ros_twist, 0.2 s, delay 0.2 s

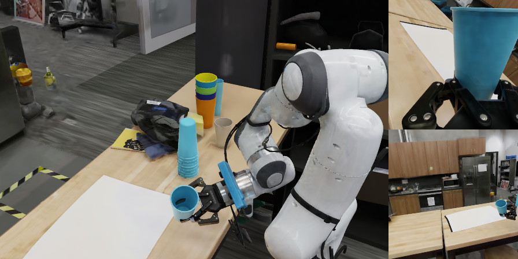R 353 -75 125, 77 58 -26, 63 -63 46, 52. Camera 5 686 923, 32 -79 -53, -93 -37 0

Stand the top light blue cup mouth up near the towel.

twist: {linear: {x: -0.012, y: 0.037, z: -0.099}, angular: {x: 0.54, y: 0.34, z: 0.01}}
gripper: {position: 0.040}
